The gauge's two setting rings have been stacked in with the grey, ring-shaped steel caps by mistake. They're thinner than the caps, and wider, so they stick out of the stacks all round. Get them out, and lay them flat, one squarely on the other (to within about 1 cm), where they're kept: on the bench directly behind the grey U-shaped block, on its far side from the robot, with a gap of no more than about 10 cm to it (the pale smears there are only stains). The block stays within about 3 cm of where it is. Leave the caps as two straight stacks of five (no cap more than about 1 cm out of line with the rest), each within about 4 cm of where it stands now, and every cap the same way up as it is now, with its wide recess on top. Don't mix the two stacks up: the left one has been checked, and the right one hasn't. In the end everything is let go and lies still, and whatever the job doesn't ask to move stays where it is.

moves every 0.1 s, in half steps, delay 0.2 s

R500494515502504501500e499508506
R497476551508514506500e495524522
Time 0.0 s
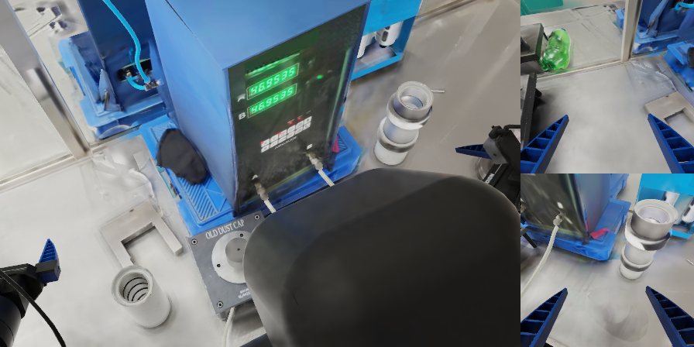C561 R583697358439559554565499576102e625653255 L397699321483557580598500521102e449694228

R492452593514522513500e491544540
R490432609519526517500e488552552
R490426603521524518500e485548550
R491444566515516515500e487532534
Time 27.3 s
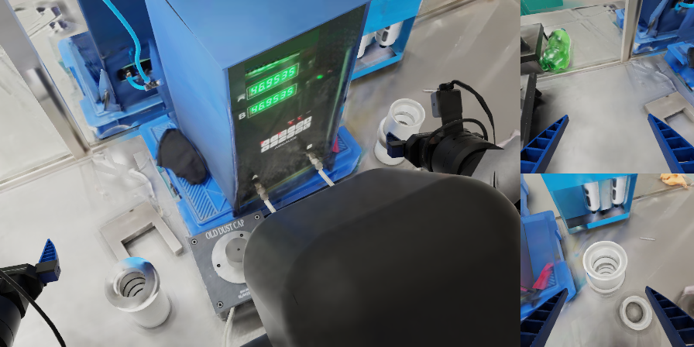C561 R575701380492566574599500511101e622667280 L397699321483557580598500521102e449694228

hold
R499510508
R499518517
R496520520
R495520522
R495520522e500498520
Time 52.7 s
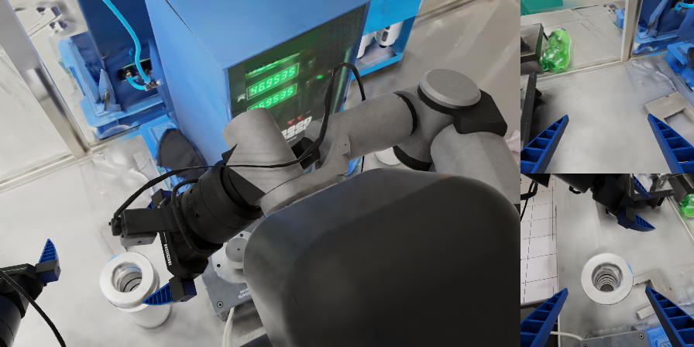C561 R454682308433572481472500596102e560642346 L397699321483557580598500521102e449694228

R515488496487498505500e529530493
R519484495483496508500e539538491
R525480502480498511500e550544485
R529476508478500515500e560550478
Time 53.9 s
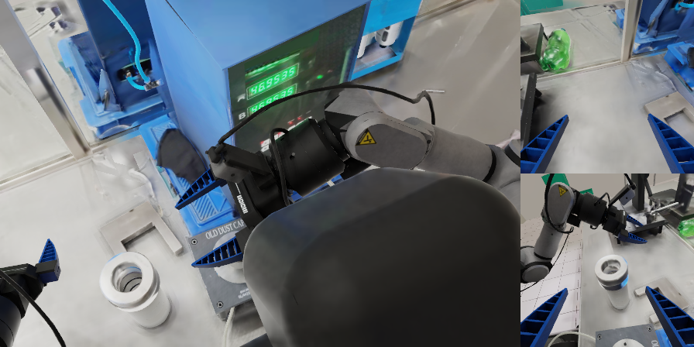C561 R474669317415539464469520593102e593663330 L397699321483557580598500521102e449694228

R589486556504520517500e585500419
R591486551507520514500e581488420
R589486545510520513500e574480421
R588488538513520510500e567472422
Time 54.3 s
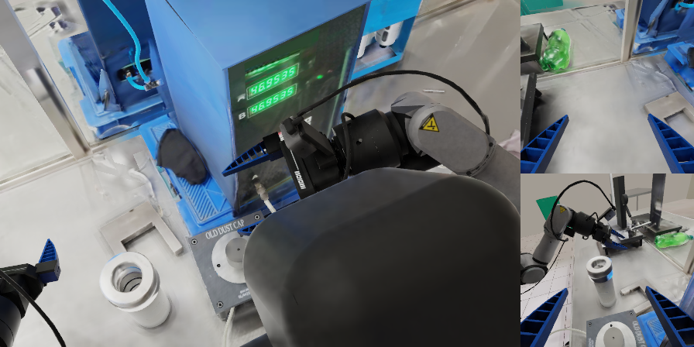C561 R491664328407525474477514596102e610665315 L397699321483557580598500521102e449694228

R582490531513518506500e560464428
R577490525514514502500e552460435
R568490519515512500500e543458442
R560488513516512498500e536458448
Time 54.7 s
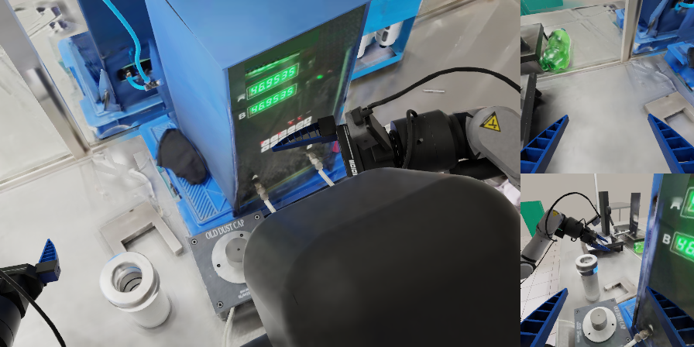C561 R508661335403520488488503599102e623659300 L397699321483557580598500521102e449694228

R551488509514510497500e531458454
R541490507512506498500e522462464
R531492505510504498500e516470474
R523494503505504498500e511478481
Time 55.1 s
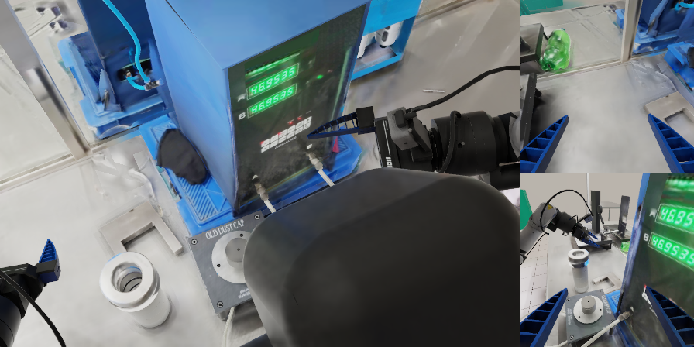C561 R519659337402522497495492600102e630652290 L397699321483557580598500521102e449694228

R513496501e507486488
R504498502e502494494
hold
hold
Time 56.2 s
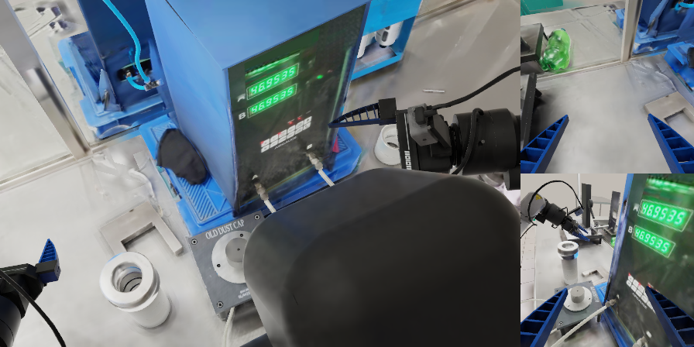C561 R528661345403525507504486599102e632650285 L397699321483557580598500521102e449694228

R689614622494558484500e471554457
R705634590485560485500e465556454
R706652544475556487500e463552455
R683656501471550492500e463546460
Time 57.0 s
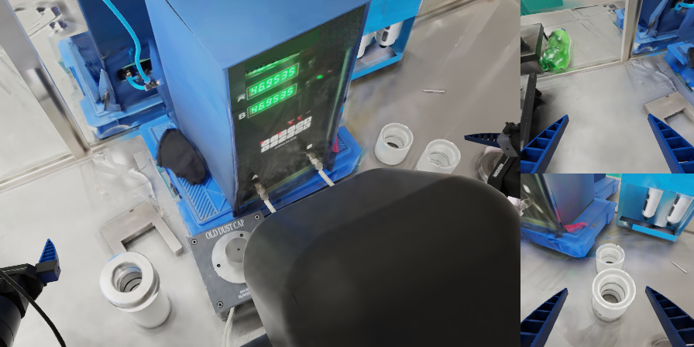C561 R596712370436552557565496576102e620668269 L397699321483557580598500521102e449694228

R503508497
hold
hold
hold
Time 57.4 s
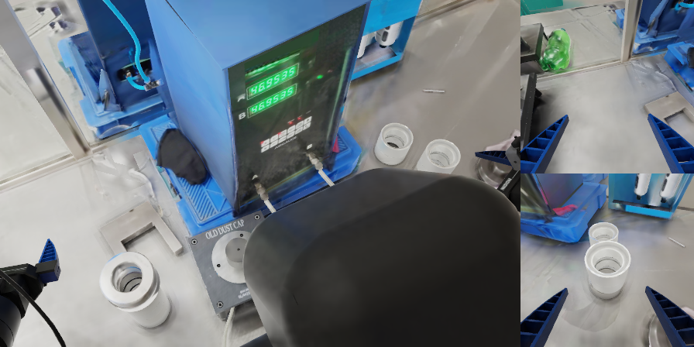C561 R601718368439554558569500572102e618670268 L397699321483557580598500521102e449694228

hold
R493508506
R487514514
R481516518
R481516518
R481516518
R481516518
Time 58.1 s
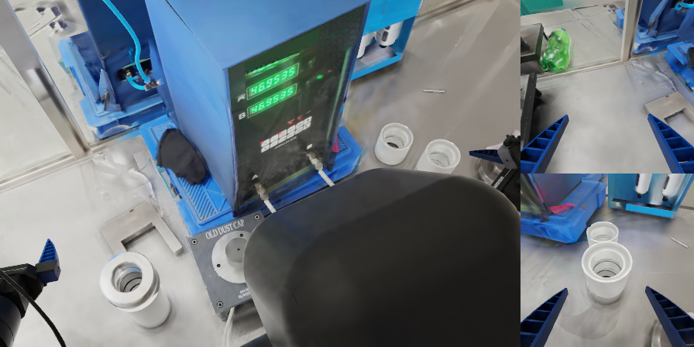C561 R599721371440554558569500572102e617671269 L397699321483557580598500521102e449694228

R481514518
R482514516
R485514515
R485512513
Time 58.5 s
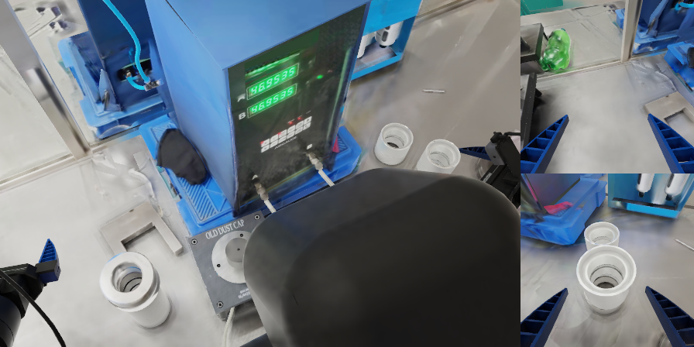C561 R596723374440554558569500572102e616673272 L397699321483557580598500521102e449694228

R488510512
R491508507
R491508507
R491508507
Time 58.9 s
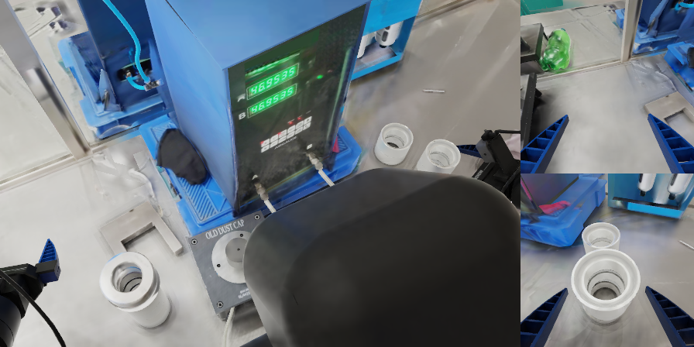C561 R593726377439554558569500572102e615674274 L397699321483557580598500521102e449694228

R490506509
R492506508
R493506506
R497504503498500499460
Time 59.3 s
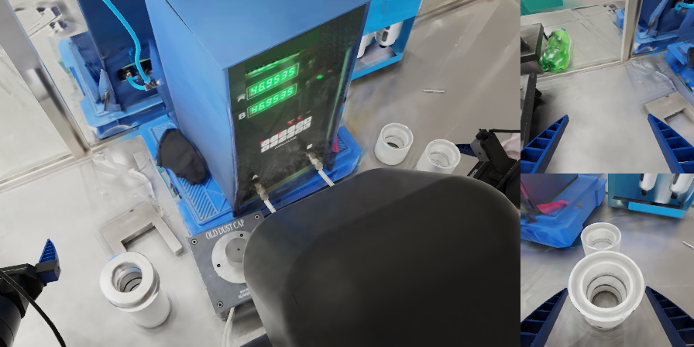C561 R592727378439554558569500572102e614675276 L397699321483557580598500521102e449694228

R500500500498500499460
R500498500500498500460
R499498502500498500460
R499498502500500500460
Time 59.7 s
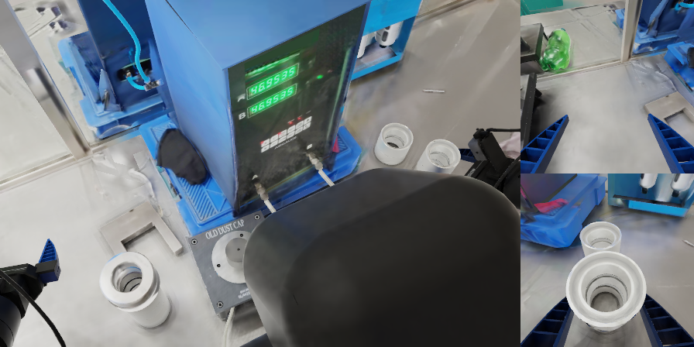C561 R591728378440555558569500572070e614675276 L397699321483557580598500521102e449694228

R500498500500500500460
R500486500
R500474500
R498464504
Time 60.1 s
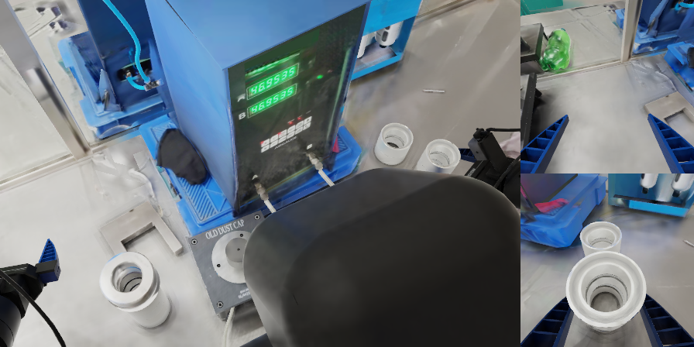C561 R591728378439555558569501572070e615675276 L397699321483557580598500521102e449694228

R499468506
R500480504
R500488504
R499488506
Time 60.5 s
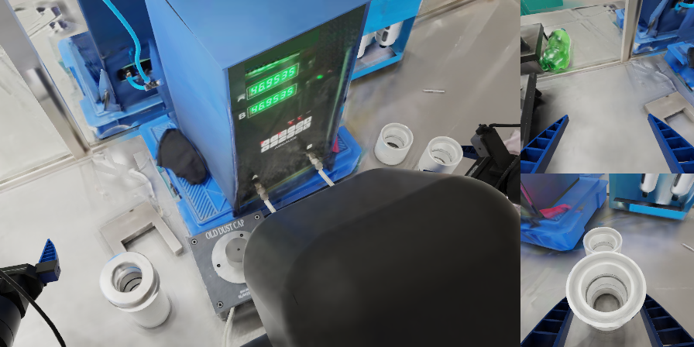C561 R591724378439556557569501572070e616674275 L397699321483557580598500521102e449694228

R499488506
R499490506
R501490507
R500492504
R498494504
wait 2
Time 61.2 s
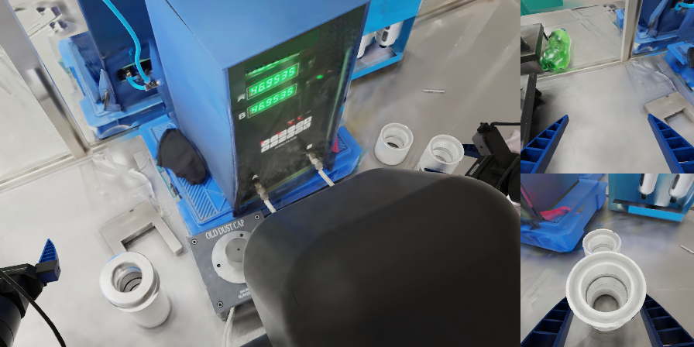C561 R591723378439555557569500572070e616673276 L397699321483557580598500521102e449694228

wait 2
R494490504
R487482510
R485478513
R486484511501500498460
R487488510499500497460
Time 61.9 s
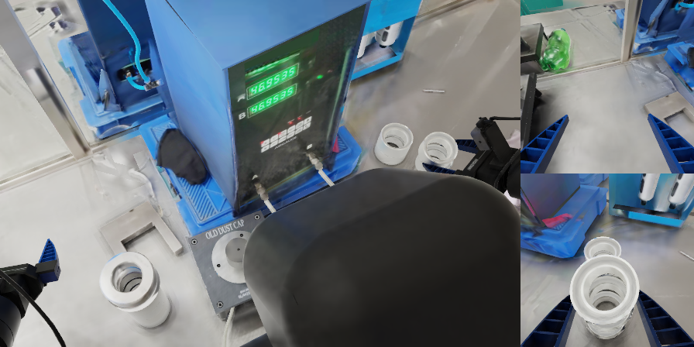C561 R589720380439554558569500572060e616673276 L397699321483557580598500521102e449694228

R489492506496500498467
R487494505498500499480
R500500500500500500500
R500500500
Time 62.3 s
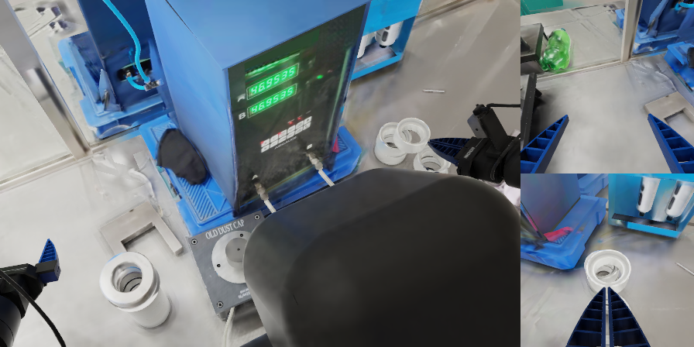C561 R587715383439553559569500572003e617672277 L397699321483557580598500521102e449694228

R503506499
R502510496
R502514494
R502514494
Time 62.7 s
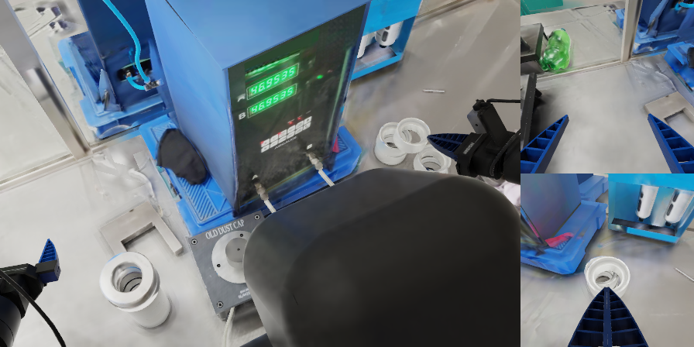C561 R586712384438552559569499572000e617672278 L397699321483557580598500521102e449694228

R502514494498500499540
R502510494498500499540
R502508496498502499540
R502504496498500499540
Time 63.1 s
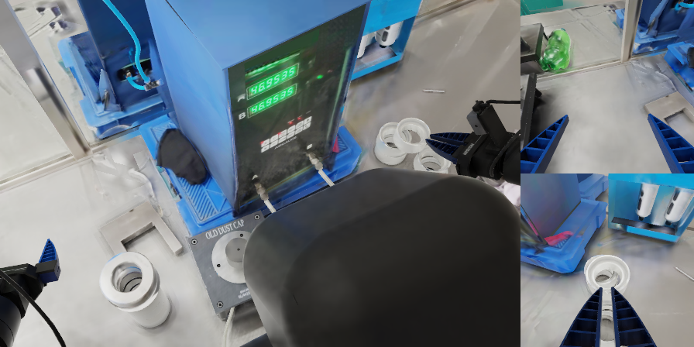C561 R586713384439553559569499572021e617672278 L397699321483557580598500521102e449694228

R499502497500500500540
R500502500500500500540
R500500500500500500526
R502500501500500500512
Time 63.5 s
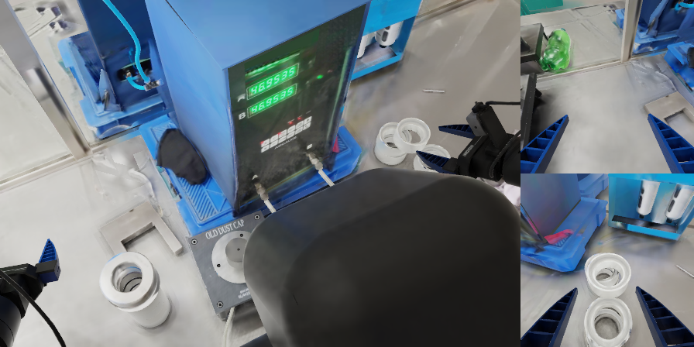C561 R586714383439553559569500572083e617672278 L397699321483557580598500521102e449694228

hold
hold
hold
hold
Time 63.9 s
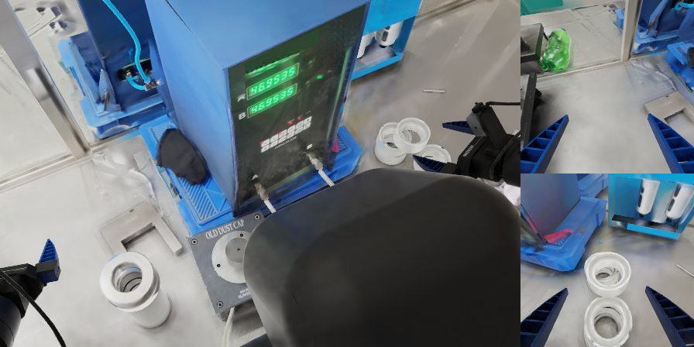C561 R586714383439553559569500572102e617672278 L397699321483557580598500521102e449694228

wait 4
R492504508
R487510516
R480514520
R482514521
R483512519501500503500
R487510516
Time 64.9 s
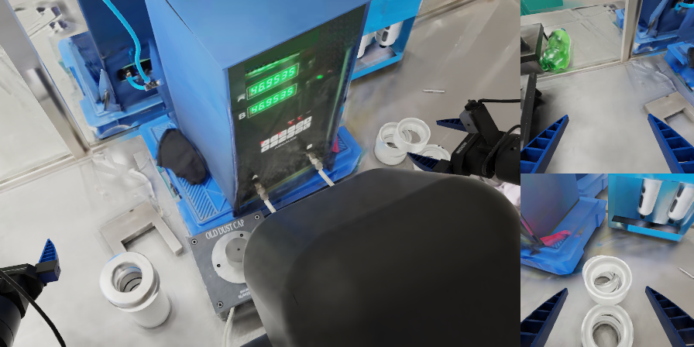C561 R583716386439553559569500572102e616673280 L397699321483557580598500521102e449694228

R487510514
R487510514
R492508508
R493506506
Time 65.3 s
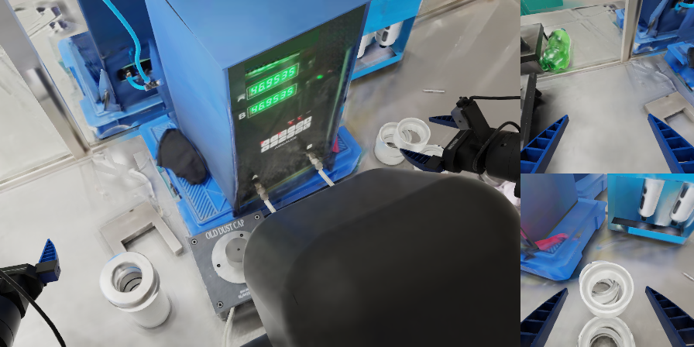C561 R581717390438552559569500572102e615675283 L397699321483557580598500521102e449694228

R492508508
R490510509
R492510508
R493506506
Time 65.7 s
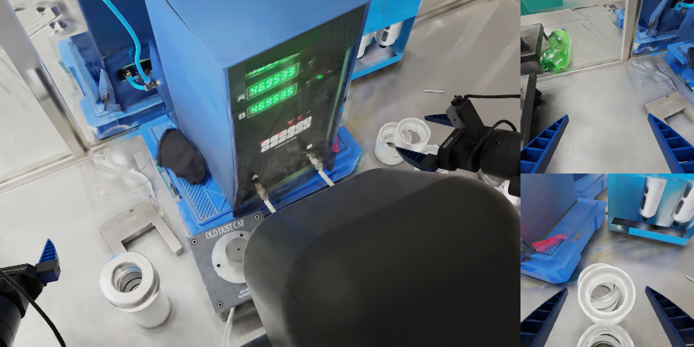C561 R579719391438552559569500572102e614675285 L397699321483557580598500521102e449694228

R497504503500500500460
R499502502500500500460
R500502500500500500460
R498502499500500500460
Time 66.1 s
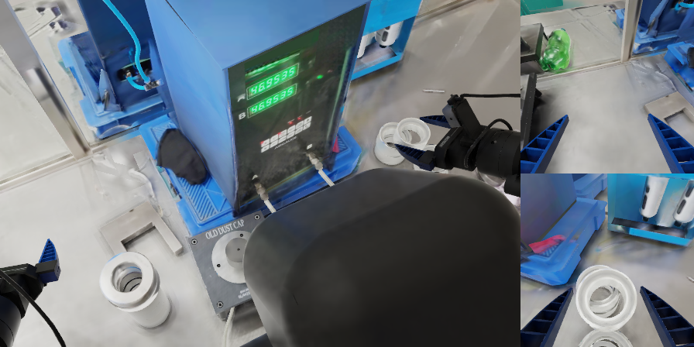C561 R578719392438552559569500572079e613676286 L397699321483557580598500521102e449694228

R500502500500500500460
R500502500500500500460
R500490500
R500478500
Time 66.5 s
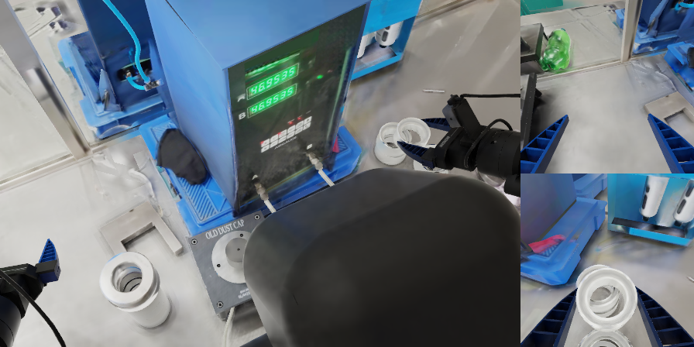C561 R578719392438552559569500572070e613676286 L397699321483557580598500521102e449694228

R500466500
R501468503
R501482503
R501492503
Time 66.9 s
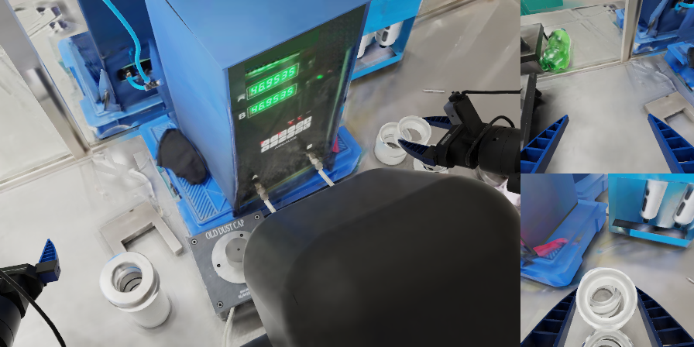C561 R578716392438553558569501572070e614675286 L397699321483557580598500521102e449694228

R501492503
R501492503
R501492503
R501494503
R499496502
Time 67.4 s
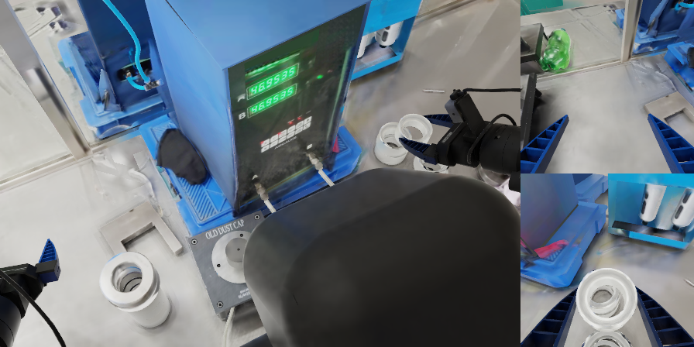C561 R578715392438552559569500572070e615674285 L397699321483557580598500521102e449694228

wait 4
R489502504
R477506507
R470508509
R468510508
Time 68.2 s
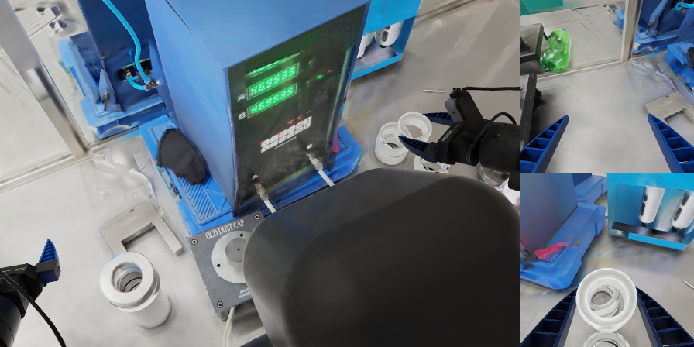C561 R577715393438552559569500572070e615675286 L397699321483557580598500521102e449694228

R470508509
R481506505
R493508501
R498514499
